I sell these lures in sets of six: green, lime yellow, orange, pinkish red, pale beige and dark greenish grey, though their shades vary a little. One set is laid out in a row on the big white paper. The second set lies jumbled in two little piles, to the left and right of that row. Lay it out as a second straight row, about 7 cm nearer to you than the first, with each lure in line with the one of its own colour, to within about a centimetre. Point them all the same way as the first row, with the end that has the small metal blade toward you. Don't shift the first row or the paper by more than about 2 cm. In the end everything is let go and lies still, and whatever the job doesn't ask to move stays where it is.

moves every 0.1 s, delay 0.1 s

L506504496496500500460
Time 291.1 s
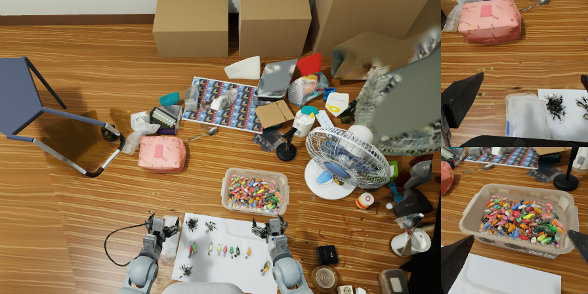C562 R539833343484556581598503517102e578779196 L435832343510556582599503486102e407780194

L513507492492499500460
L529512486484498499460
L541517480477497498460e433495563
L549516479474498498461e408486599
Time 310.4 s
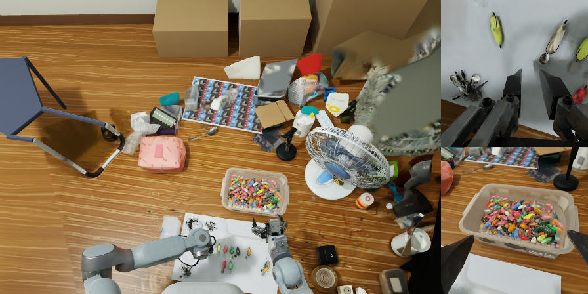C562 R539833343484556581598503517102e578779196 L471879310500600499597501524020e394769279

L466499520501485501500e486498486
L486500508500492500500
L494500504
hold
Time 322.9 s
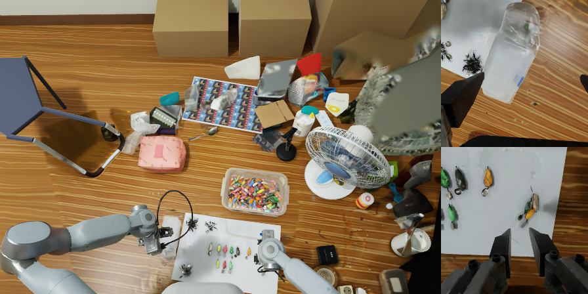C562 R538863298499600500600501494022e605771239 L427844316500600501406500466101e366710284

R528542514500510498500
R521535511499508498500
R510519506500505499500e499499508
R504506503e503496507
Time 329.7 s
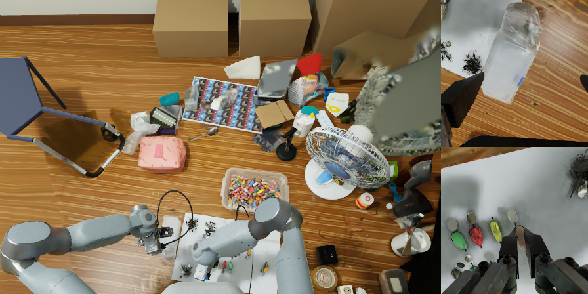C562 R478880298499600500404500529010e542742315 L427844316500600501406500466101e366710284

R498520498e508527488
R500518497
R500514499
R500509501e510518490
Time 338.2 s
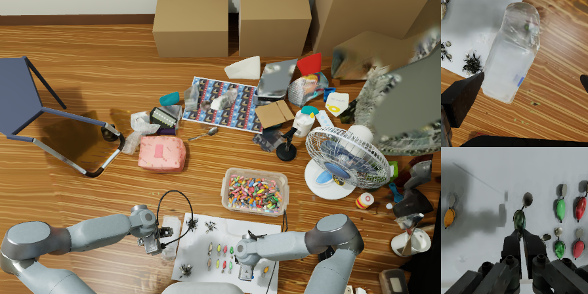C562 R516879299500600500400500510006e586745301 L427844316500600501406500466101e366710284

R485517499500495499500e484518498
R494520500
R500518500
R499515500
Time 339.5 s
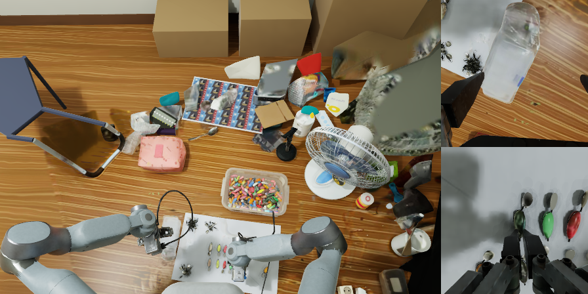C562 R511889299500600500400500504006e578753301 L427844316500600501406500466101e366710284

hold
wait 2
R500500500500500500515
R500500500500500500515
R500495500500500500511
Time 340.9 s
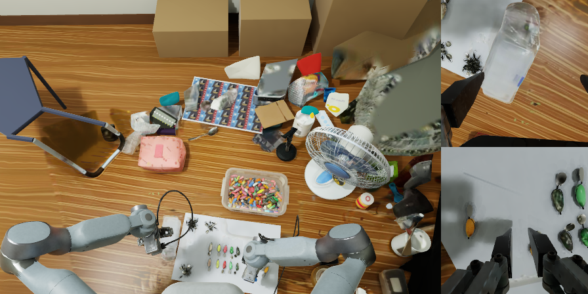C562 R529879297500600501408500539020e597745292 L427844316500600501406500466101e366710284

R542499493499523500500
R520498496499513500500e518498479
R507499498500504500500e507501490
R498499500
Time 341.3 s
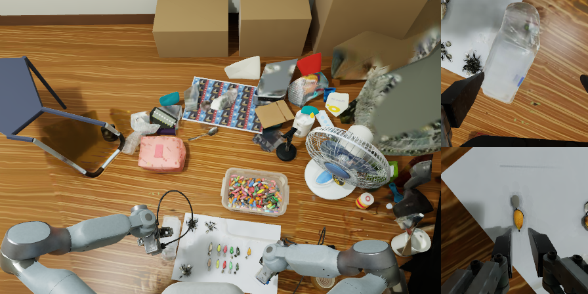C562 R543879294500600500421500562020e609743281 L427844316500600501406500466101e366710284

hold
hold
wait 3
R500505500
R501511499500499500500
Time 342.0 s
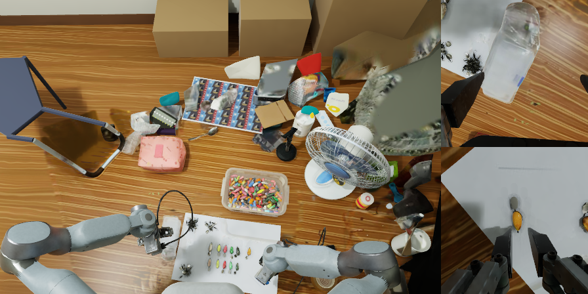C562 R543879294500600500422500562020e609743281 L427844316500600501406500466101e366710284

R501517498
R501520497500498499500
R501518498
R500515498
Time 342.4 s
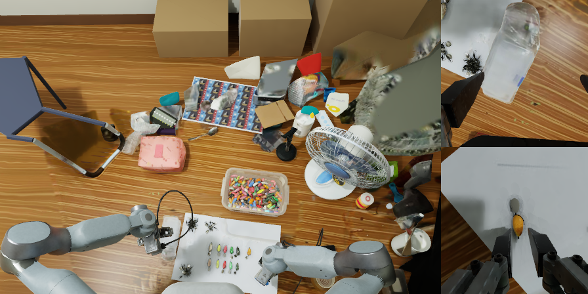C562 R543885294500600500420500560020e607746281 L427844316500600501406500466101e366710284

R501511499
R500508499
R500504499
R499502499
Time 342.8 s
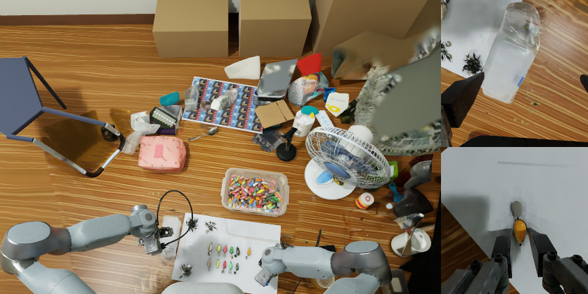C562 R544889294500600500420500560020e605748282 L427844316500600501406500466101e366710284

hold
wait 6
R500500500499500500488
R500500500499500500488
R500500501500501500492
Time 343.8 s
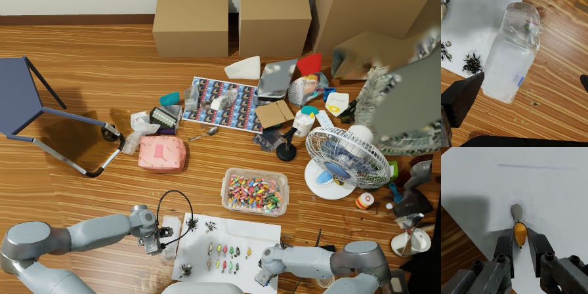C562 R543889293500600500420500560014e605749282 L427844316500600501406500466101e366710284

hold
R500499500
hold
R500494500
R500489500
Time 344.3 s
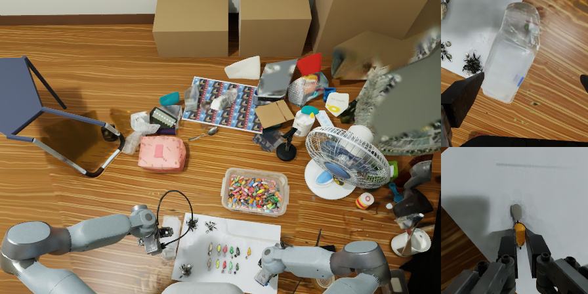C562 R543889293500600500420500560011e605748282 L427844316500600501406500466101e366710284

R500481502
R500476502
R499478502
R499482502
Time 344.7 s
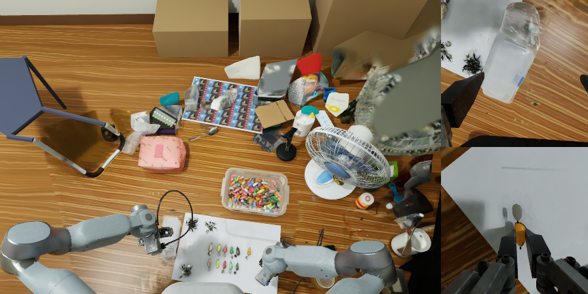C562 R543882293500600499421501561011e608745281 L427844316500600501406500466101e366710284

R499490502
R500496502
hold
hold
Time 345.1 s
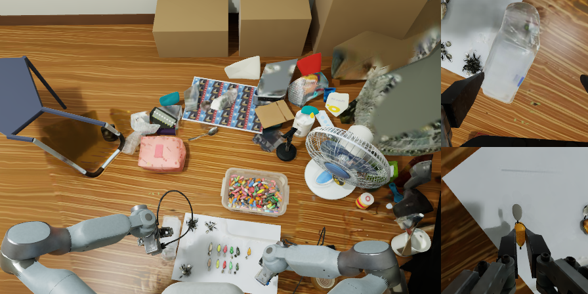C562 R543879293500600499420500561011e608743281 L427844316500600501406500466101e366710284

R501500502
R501500502
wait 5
R489500501500493500500
R478500501500485500500
R464501500500478501500
R460502500500474500500
R464507500500477500500
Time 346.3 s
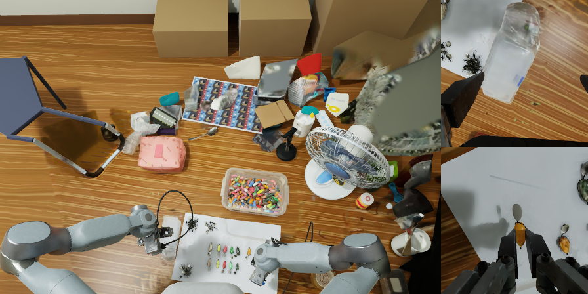C562 R533879294500600500408500540011e602745288 L427844316500600501406500466101e366710284

R470511501500481500500
R487517499500490499500
R496519500
R502519497
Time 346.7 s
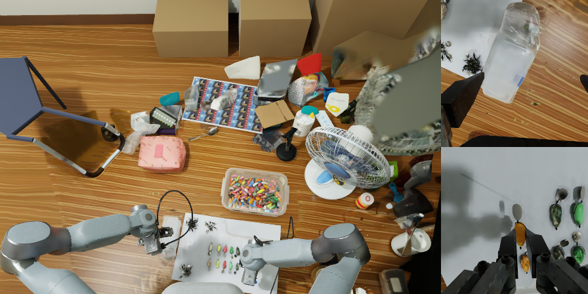C562 R523883296500600501402500520011e592749295 L427844316500600501406500466101e366710284

R500515496
R499510496
R499507497e500507496
R498504497e501505496
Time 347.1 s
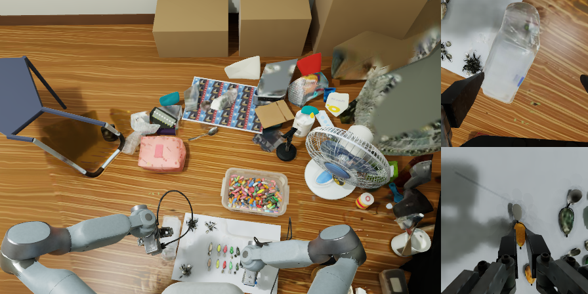C562 R524888296501600501402500520011e590751294 L427844316500600501406500466101e366710284

R499501497
R500501497
R500501497
R500501497
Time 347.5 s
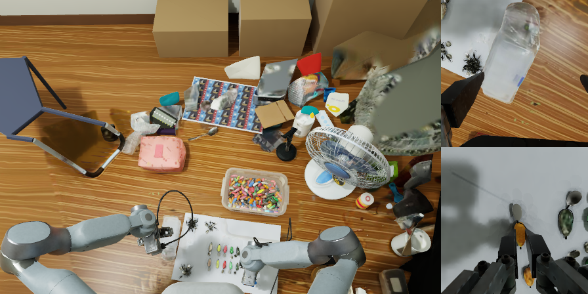C562 R523889295500600501402500520011e590752294 L427844316500600501406500466101e366710284

hold
hold
hold
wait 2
R500500501500500500511
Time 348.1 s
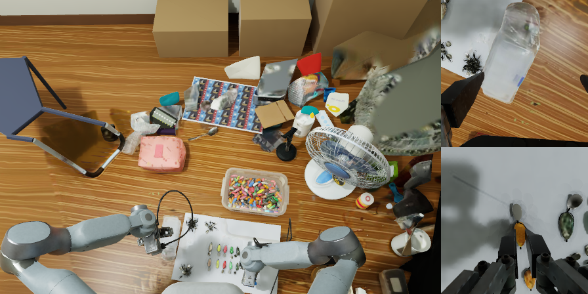C562 R523889295500600500402500519011e590753293 L427844316500600501406500466101e366710284

R500500501500500500511
R500494500500500500508
R500489500
R499481502
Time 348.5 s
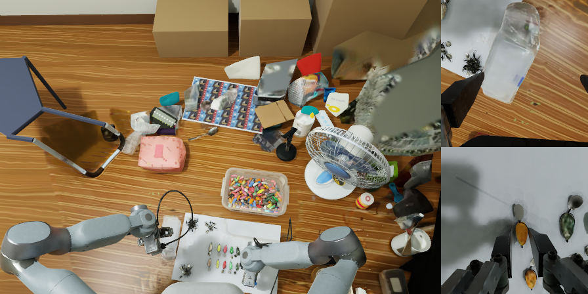C562 R524888294501600500402501519020e591752293 L427844316500600501406500466101e366710284

R499476503
R511467506500507501540
R524460509500512501540
R536457515500515500540
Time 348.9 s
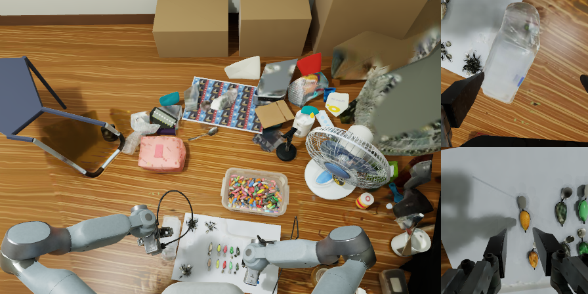C562 R528878295501600500403501525040e598745291 L427844316500600501406500466101e366710284

R539456516500517501540
R542456518501519501540e544466464
R542456517501519501527
R531465514501514501513
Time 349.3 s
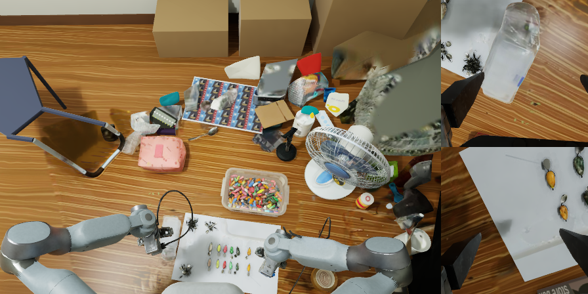C562 R546861301501600499413501549093e614732280 L427844316500600501406500466101e366710284

R522474512501510500500
R508486505500505501500
R501495503
R498499500
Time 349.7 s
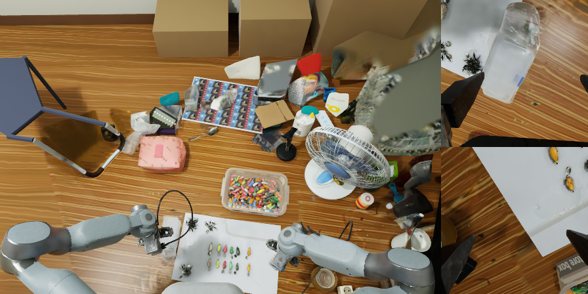C562 R554852304501600500419501559101e621725271 L427844316500600501406500466101e366710284

R498499500
R498499500
R498499500
hold
hold
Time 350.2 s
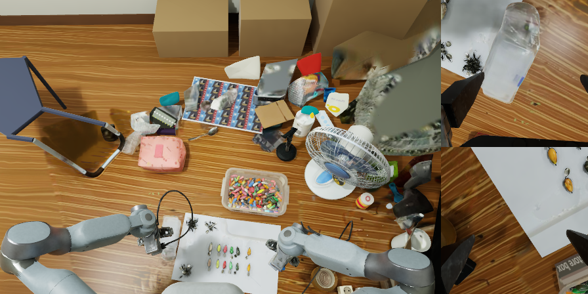C562 R554852304500600500419500559101e621725271 L427844316500600501406500466101e366710284

hold
hold
hold
hold
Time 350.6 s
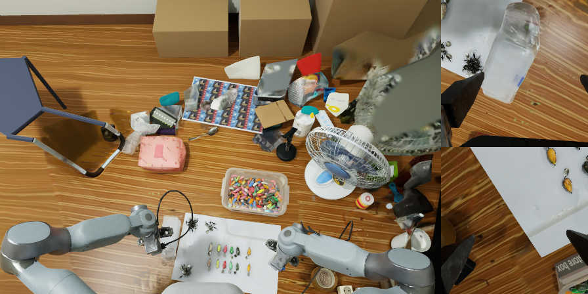C562 R554852304500600500419500559101e621725271 L427844316500600501406500466101e366710284

hold
hold
hold
hold
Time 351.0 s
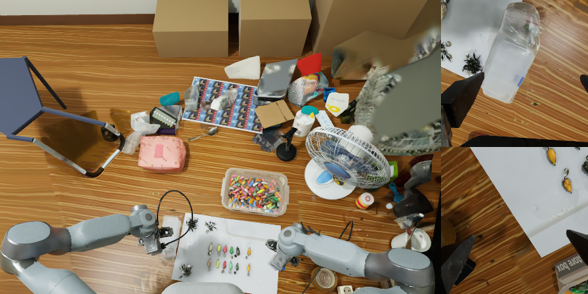C562 R554852304500600500419500559101e621725271 L427844316500600501406500466101e366710284

hold
hold
hold
hold
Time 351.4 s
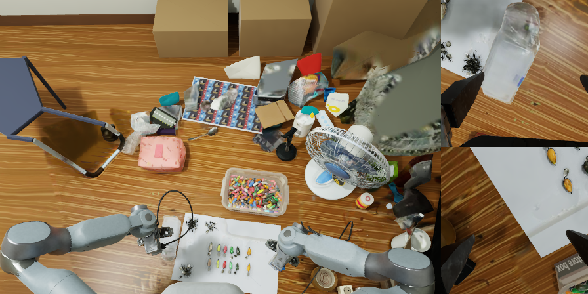C562 R554852304500600500419500559101e621725271 L427844316500600501406500466101e366710284

done
